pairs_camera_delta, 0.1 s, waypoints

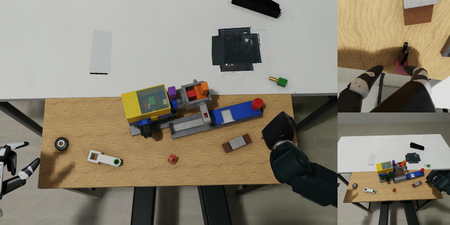R 311 77 1009, 39 19 90, -24 -92 30, 32, tips 8 70 188, 24 122 187, 7 87 132, -14 98 127, -34 112 121. L -309 90 797, 83 -53 17, -46 -83 -31, 36, tips 10 98 185, 0 140 196, 15 94 146, 37 102 140, 57 114 131. Camera 1017, 0 -29 -96

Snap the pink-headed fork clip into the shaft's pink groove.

R: position x=-5 y=-15 z=-6 rotation rx=+2.4 ry=+2.2 rz=-1.5 grip=+7 thumb thumb_x=+0 thumb_y=+0 thumb_z=+0 index index_x=+0 index_y=+0 index_z=+0 ring ring_x=+0 ring_y=+0 ring_z=+0 | L: position x=+0 y=+0 z=+0 rotation rx=-0.2 ry=-0.1 rz=+0.0 grip=+5 thumb thumb_x=+0 thumb_y=+1 thumb_z=-1 index index_x=+0 index_y=-1 index_z=+0
